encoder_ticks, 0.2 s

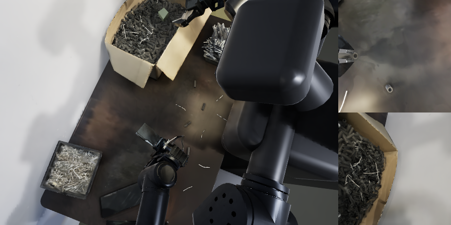R joints 23 -10 -24 -152 15 71 51, 354 -334 267, 78 20 -59, 27 -96 2, 107. L joints -32 56 -85 -127 100 27 72, 230 154 63, 30 3 -95, -31 -94 -12, 8. Camera 162 197 953, 9 -23 -97, -93 -36 0
2309,1938,1775,313,2214,2854,2626,107,1683,2691,1081,605,3191,2357,2863,8

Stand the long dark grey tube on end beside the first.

2309,1938,1775,313,2214,2854,2626,107,1734,2680,1068,598,3059,2263,2853,0
